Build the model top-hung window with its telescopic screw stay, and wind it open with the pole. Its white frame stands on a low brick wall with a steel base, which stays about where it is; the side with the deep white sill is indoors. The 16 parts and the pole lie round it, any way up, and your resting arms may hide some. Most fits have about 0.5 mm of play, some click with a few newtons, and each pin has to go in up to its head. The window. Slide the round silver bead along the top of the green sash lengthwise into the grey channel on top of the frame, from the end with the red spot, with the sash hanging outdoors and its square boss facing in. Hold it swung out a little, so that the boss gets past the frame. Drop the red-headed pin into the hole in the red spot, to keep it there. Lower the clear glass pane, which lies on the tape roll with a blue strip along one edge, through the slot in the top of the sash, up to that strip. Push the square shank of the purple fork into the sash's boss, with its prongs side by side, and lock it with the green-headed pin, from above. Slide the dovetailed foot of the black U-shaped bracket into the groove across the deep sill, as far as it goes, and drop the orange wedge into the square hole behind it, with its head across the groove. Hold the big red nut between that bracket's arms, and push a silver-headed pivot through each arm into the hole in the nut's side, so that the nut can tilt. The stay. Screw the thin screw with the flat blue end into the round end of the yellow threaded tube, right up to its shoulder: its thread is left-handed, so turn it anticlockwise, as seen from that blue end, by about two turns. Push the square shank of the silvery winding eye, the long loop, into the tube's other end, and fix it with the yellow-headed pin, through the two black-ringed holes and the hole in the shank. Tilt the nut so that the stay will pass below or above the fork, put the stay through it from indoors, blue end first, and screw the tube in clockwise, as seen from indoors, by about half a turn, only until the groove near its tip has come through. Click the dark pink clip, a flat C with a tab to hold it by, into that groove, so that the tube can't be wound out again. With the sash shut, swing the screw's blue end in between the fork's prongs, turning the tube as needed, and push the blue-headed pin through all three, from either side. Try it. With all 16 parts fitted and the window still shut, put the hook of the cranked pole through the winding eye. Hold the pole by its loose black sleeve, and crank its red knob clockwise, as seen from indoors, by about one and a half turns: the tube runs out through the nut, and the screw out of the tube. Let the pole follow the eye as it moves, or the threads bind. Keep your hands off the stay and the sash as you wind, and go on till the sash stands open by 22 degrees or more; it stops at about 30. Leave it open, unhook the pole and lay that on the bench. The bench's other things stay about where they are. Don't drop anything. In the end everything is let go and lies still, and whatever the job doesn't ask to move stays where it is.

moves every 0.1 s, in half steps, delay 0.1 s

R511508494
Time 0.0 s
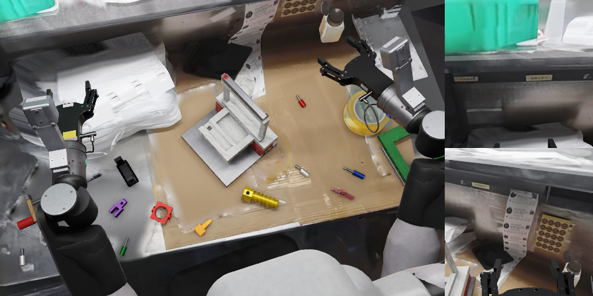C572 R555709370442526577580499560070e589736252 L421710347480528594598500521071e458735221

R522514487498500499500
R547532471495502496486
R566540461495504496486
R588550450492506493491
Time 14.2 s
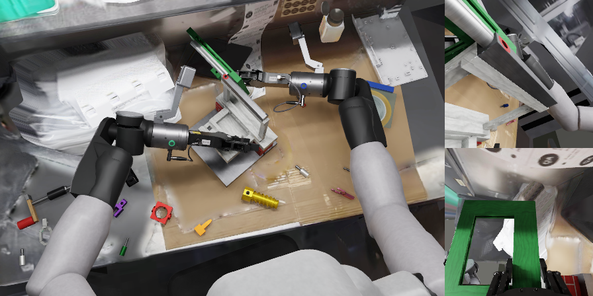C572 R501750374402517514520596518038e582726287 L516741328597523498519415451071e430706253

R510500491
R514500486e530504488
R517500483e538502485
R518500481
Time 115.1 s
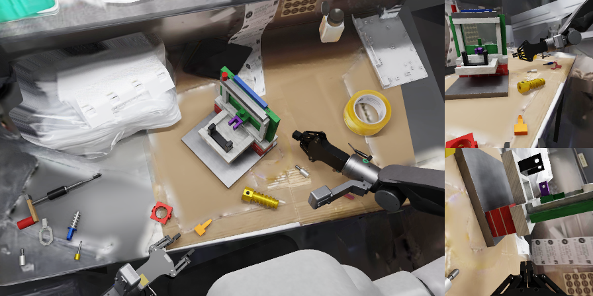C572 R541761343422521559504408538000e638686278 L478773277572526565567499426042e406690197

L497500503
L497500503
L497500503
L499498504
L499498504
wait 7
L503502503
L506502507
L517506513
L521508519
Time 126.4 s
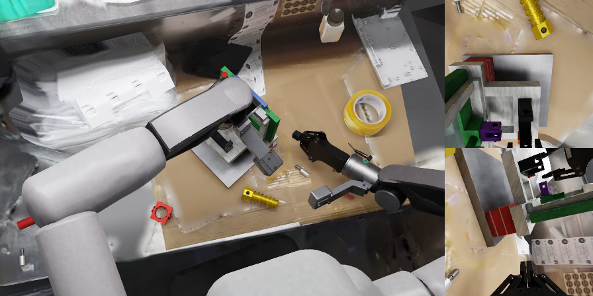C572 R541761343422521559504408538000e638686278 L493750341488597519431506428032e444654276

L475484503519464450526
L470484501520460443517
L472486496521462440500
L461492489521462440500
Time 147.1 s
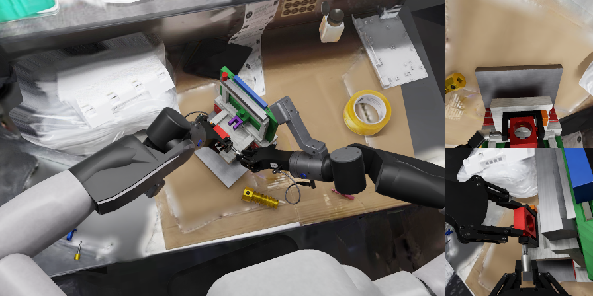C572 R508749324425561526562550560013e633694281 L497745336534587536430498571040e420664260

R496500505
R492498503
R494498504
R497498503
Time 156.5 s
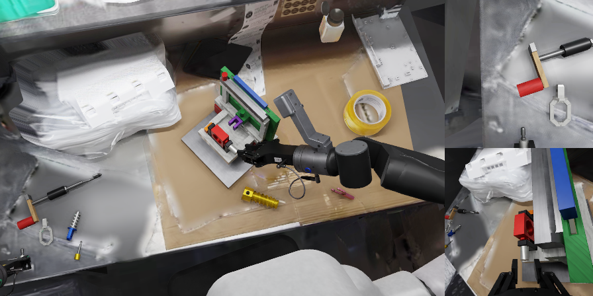C572 R510746326425561526561550561022e634691281 L381777265496596526598500517013e404665186

hold
hold
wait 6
R494488498 L501498498
R490476494503500499500 L501494498
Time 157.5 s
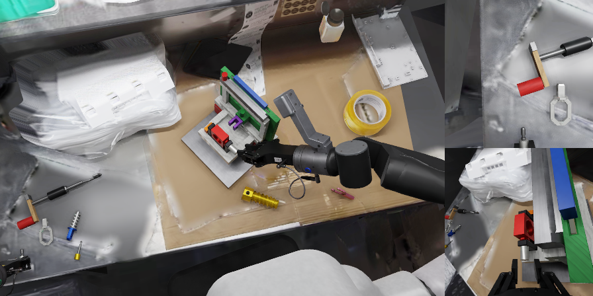C572 R510746326425561526561550561022e634691281 L381777265496596526598499517013e404665186

R479450492511500489516 L501484498
R471432491515500482516 L501476503
R463422501523496479510 L510460519507514503490
R464430510528496472500 L520450531513528505490
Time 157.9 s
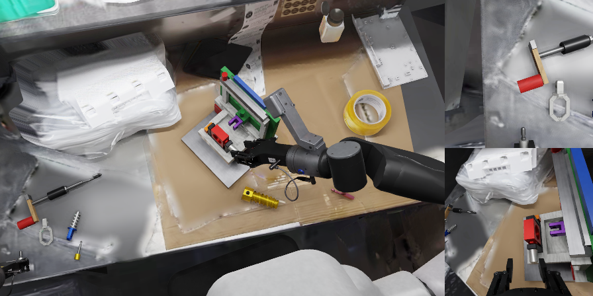C572 R507738325433567531567538563037e629695285 L382774264496597525599500515013e405664185

R462462526533496465500 L546440554520544510490
R458486537537496460500 L568436573525558512490
R463524535523496473500 L589438586528564511490
R465546523511496489500 L592442584525562512490
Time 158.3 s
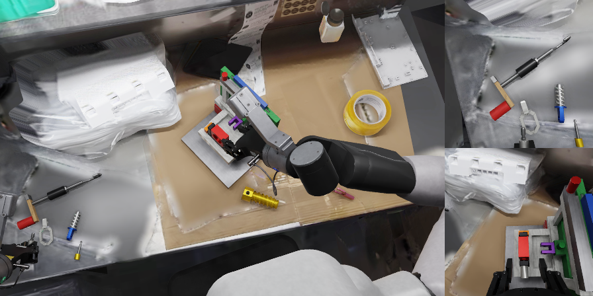C572 R502733331451574546573505569038e613705296 L392764275501592539598507481013e406661182

R486552514502498494500 L596446584525560512490
R493540502 L599448587526560510490
R497518501 L601452588524560509490
R498508499 L602454591524560509490
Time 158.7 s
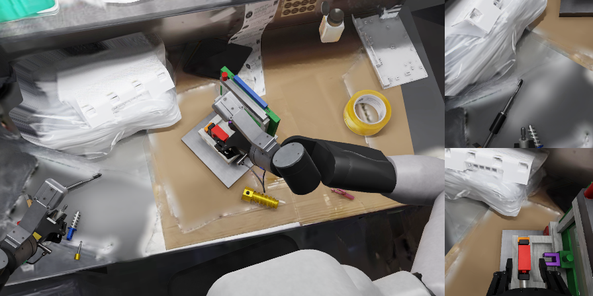C572 R499740334453574548572501570038e609708297 L410754291513585551580522444013e405663184

R498502499 L605456589524558509490
R500502500 L603458589524558509490
L601462588524558509490
L601464588526558510490
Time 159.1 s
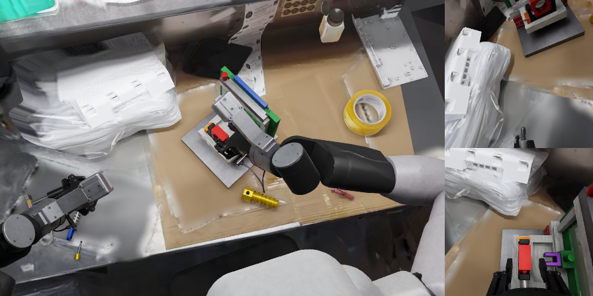C572 R499741334453574548572501570038e609708297 L431748308529578555548537421013e403672195

L606466588526558510490
L606470588524558509490e508570595
L606476588524560509490e518570605
L608482586525558507490
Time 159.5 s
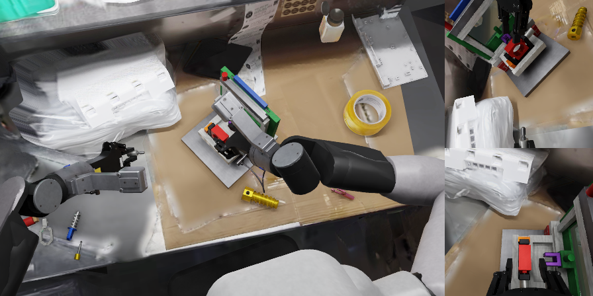C572 R499741334453574548572501570038e609708297 L452743325546573551508554416013e403683212

L608490582524560509490
L608494582526562510490
L601512573524558511490
L595526564522556510490
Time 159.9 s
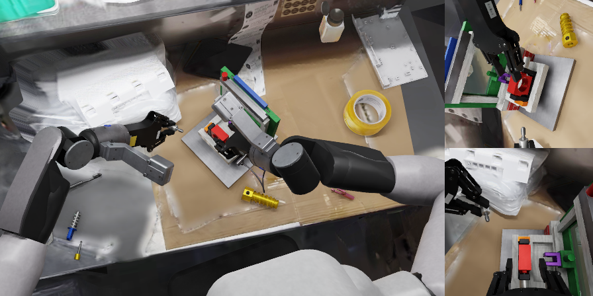C572 R499741334453574548572501570038e609708297 L473743340561569539469566432013e410692235

Re502490507 L566528545515540506490
Re502488507 L541524528509524504490
L518518513506512502490
L514510508504506500490
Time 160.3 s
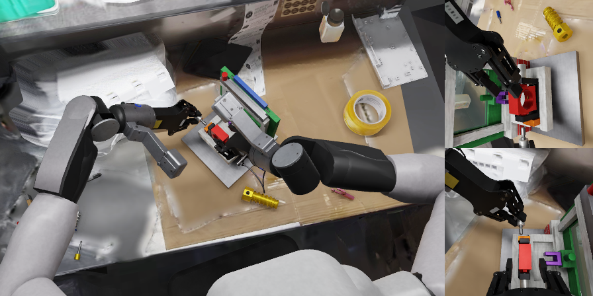C572 R499741334453574547571501570038e609706298 L485749347566569529450570449013e420695251

L505502504
hold
hold
L502496501
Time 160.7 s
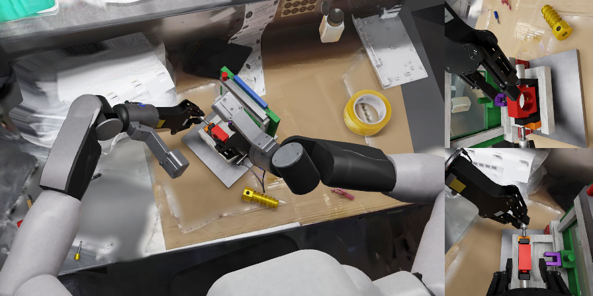C572 R499741334453574547572501570038e609706298 L486750348567569529449571451013e421695252

L502496501
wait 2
R498502499
R497504501
R494508504
R493512508
R490514509
R490514509
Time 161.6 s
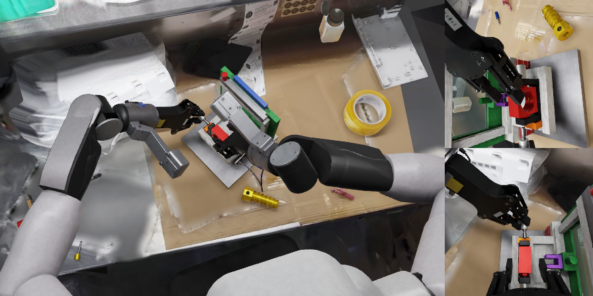C572 R498743335453574547572501570038e608707298 L486750348567568529449571451013e421695252

R490514509
R493512508
R493510508
R494506504
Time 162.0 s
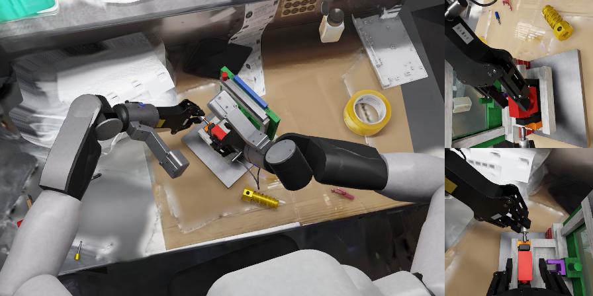C572 R496746337453574547572501570038e607708298 L486750348567568529449571451013e421695252

R494506504
R492508505
R494506504
R495502502
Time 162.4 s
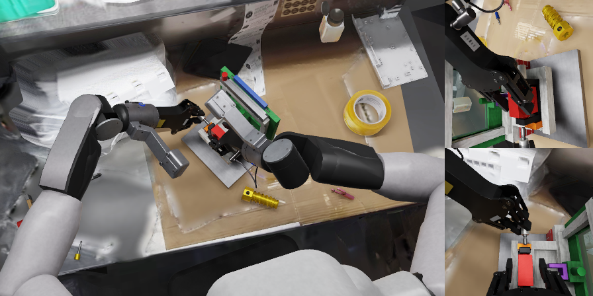C572 R495747338453575547572501570038e606708298 L486750348567568529449571451013e421695252

R497502503
R497502503499500502462
R497500501499500502462
R501500503500502500475
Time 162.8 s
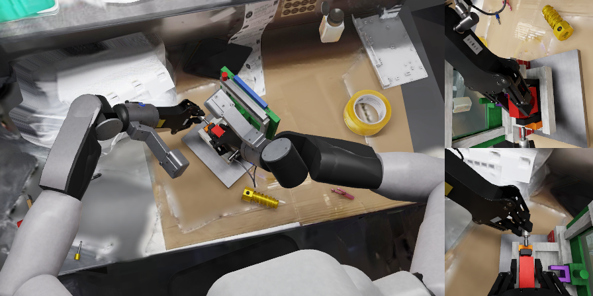C572 R495748338452574547571502570022e606708298 L486750348567568529449571451013e421695252

R502500501500500500481
R500500500500500500481
R500498500500500500481
R499498502
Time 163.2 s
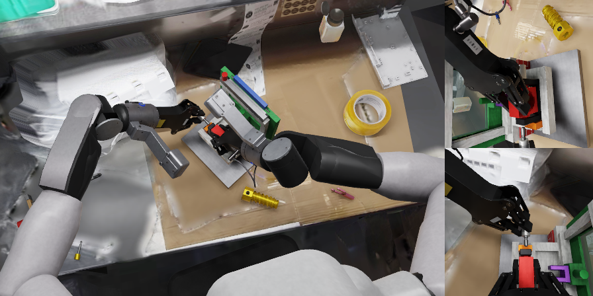C572 R495748338452574547572502570020e606708298 L486750348567568529449571451013e421695252

R500500500
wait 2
R500498500502500501490
R502498501504500501490
R501498498505500504490 L501500496
R501498498504500506490 L504500495499502497490
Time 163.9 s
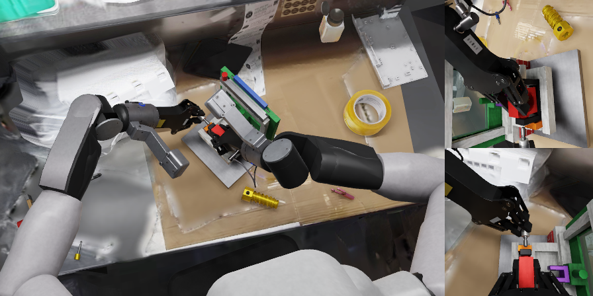C572 R495748338452573548572502570020e606708298 L486750348567568529449571451013e421695252

L504500495
R503500499503500503490 L503502497
L506502496
L504502495
